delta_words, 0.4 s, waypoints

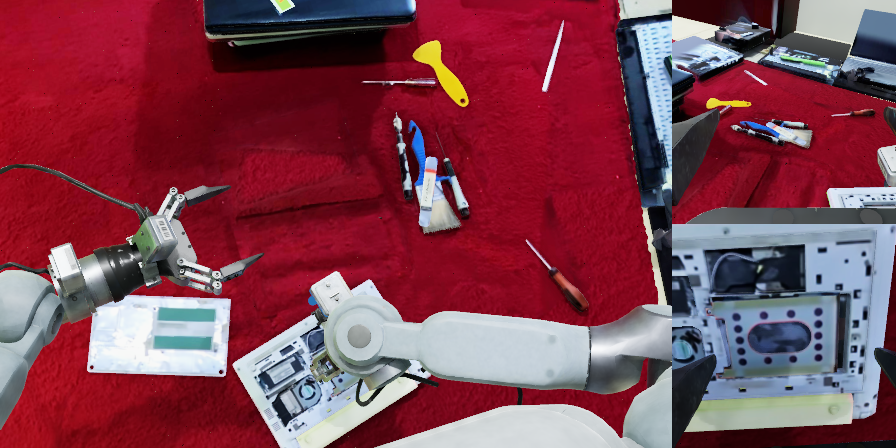R 32 1268 82, 0 100 0, 85 0 52, 101. L -113 1036 232, 88 21 42, 45 -12 -88, 100. Camera 1329, 0 98 21, 100 0 0

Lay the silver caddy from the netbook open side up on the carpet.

R left 6 down 24 near 4 tipnear 4 ccw 1 tipright 2 L left 11 up 7 near 1 tipaway 1 cw 1 open 1
